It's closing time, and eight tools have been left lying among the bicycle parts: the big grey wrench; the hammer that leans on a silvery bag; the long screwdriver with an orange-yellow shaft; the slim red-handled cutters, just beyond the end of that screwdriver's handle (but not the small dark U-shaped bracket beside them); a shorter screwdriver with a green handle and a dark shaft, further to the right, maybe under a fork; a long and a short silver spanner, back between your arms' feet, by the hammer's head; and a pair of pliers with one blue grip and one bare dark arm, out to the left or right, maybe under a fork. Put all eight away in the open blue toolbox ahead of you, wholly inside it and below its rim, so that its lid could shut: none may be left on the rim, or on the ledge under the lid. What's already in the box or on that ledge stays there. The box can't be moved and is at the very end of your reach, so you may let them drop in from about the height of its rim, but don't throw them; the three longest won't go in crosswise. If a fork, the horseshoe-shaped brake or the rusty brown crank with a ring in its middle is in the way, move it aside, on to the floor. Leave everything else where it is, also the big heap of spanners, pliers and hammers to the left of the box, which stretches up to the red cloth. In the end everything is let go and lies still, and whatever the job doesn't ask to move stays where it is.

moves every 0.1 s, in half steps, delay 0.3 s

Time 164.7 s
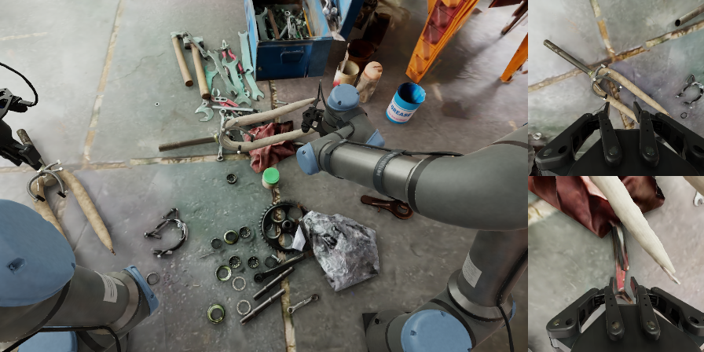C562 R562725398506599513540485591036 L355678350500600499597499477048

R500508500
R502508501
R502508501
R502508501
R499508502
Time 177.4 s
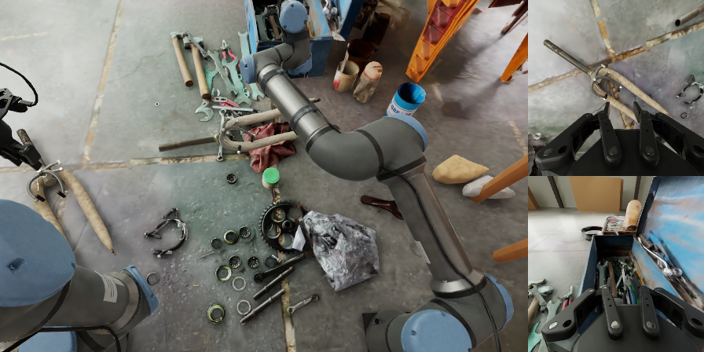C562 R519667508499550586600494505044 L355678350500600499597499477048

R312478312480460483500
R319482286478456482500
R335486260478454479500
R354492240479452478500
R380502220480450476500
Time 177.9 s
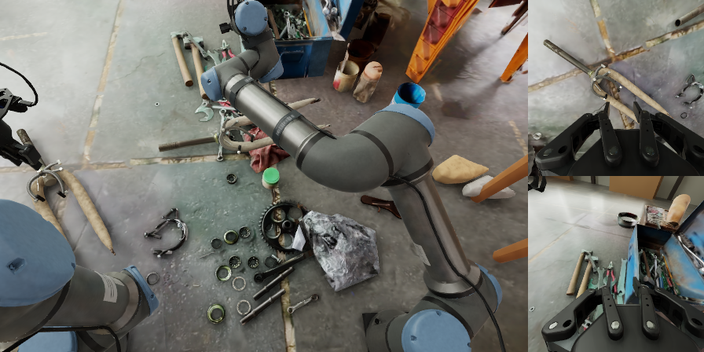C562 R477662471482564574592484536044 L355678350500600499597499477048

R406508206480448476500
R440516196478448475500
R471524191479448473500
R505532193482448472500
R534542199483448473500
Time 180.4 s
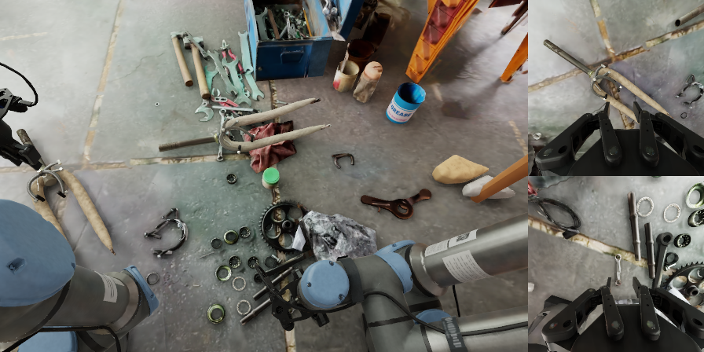C562 R536714274504600502456500590044 L355678350500600499597499477048

hold
R501512498500500500489
R502524497500500500489
R502530497501500498490
R502526497
R501522498
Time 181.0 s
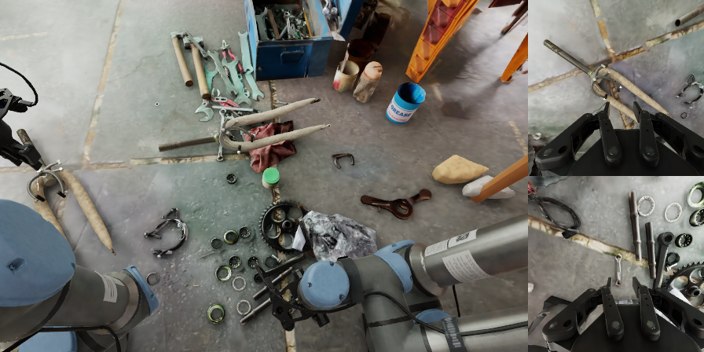C562 R536716274504600502456500590033 L355678350500600499597499477048

R501522498
R500522500
R502520501
R502516501
R502514501
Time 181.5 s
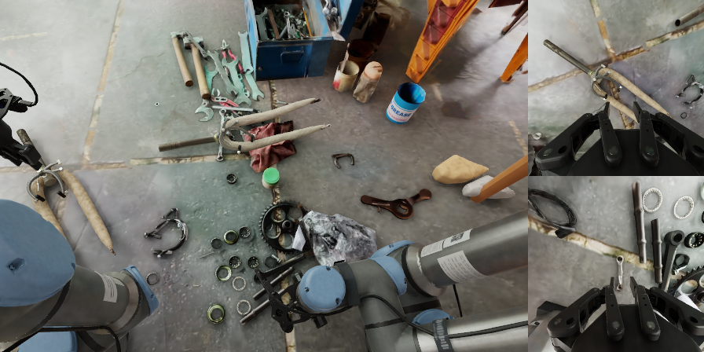C562 R536721273505600503456500590033 L355678350500600499597499477048

R502512501
R502512501
R502510501
R500510500
R500510500
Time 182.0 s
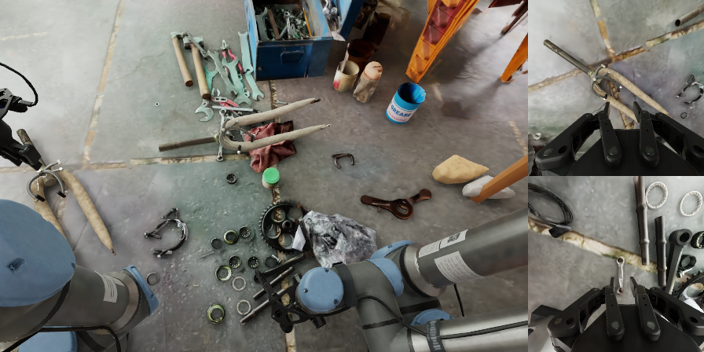C562 R537725273505600503456500590033 L355678350500600499597499477048

R502510501
R502508501
R502506501
R500506500
R502506501
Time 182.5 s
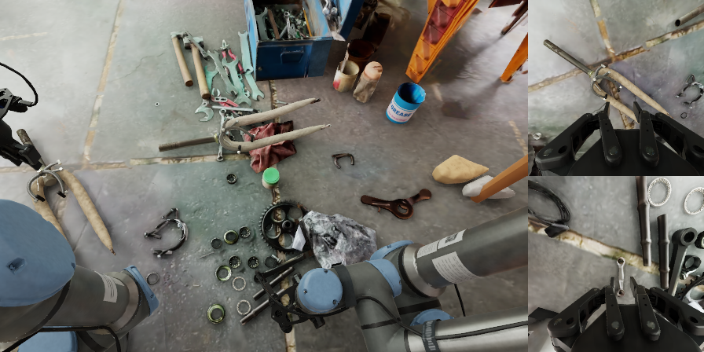C562 R537727273505600503456500590033 L355678350500600499597499477048

R502506501
R502506501
R500506500
R500506500
R500506500
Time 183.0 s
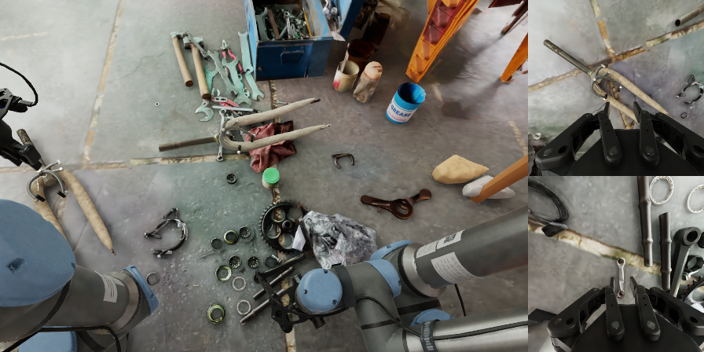C562 R537728273505600503456500590033 L355678350500600499597499477048

R502508501
R502508501
R502506501
hold
hold
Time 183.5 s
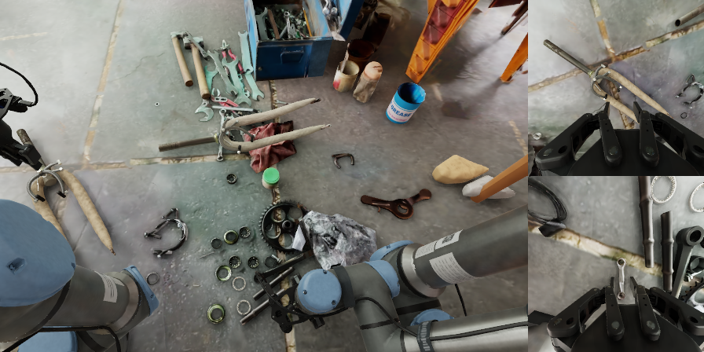C562 R537729273505600503456500590033 L355678350500600499597499477048

hold
hold
R499500502500502500466
R499500502500502500466
R500500500500500500468
R498500499499500502483
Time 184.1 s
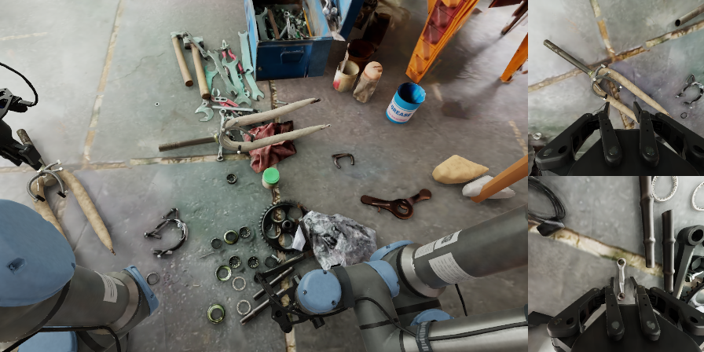C562 R537729274505600503456500590032 L355678350500600499597499477048

R498500499500500500490
R500500500500500500490
R500500500500500500490
hold
hold
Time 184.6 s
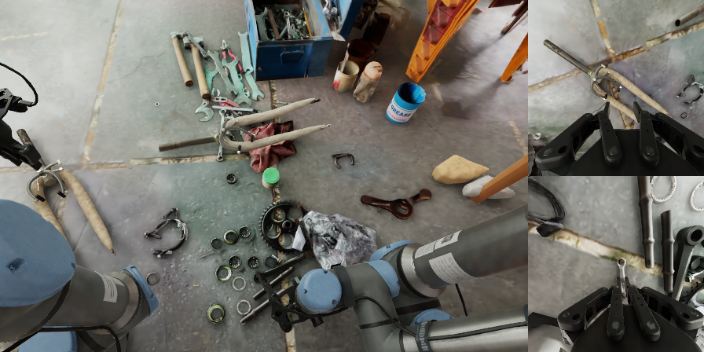C562 R537729274505600503457500590010 L355678350500600499597499477048

hold
hold
R500488500
R500476500
R498466499
R498474499
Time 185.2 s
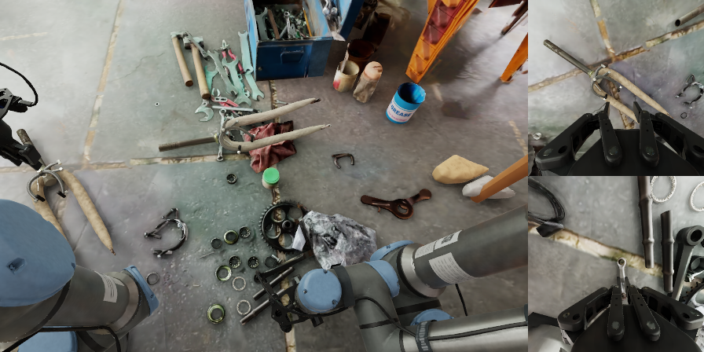C562 R537729274505600503457500590010 L355678350500600499597499477048

R497474498501500498490
R497470498502500497490
R496464500
R497472501502500497490
R496474500
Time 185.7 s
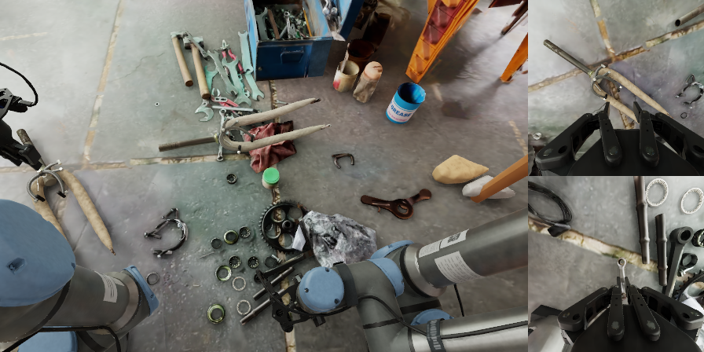C562 R537723273506600503457500590010 L355678350500600499597499477048

R496472500503500495490
R497466498504500493490
R498474499503500495490
R498486499
R497496501
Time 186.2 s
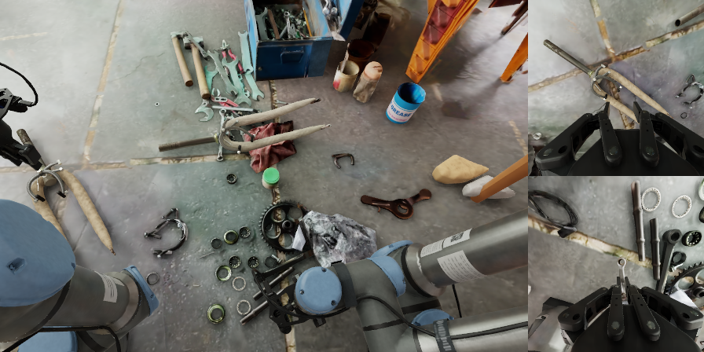C562 R537716273510599505457500590010 L355678350500600499597499477048

hold
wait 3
R495496501
R479488504501504503490
R455476508501508505490
R430462515501514510490
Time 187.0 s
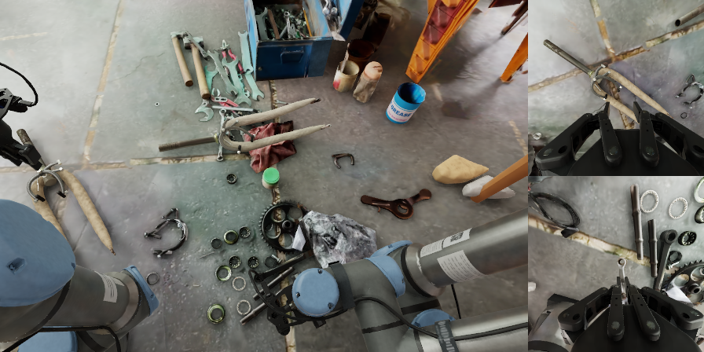C562 R536714273511599505457500590010 L355678350500600499597499477048

R405450524501518514490
R385440535501522517490
R365432549502526520490
R346426568503530523490
R331422591503534525490
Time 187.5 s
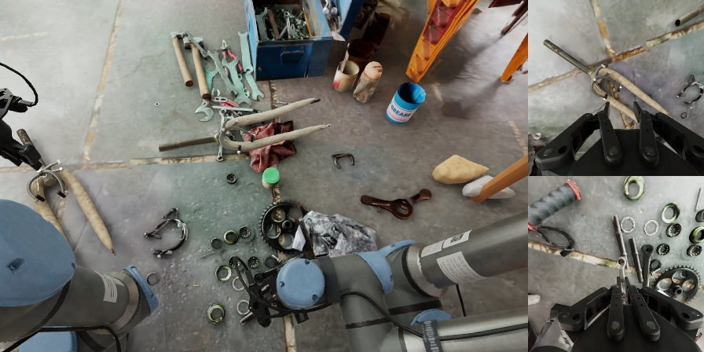C562 R520706277503600505467496594010 L355678350500600499597499477048

R323420617504536528490
R321420644506540529490
R324422673507542530490
R331426704509544531490
R344430735511546532490
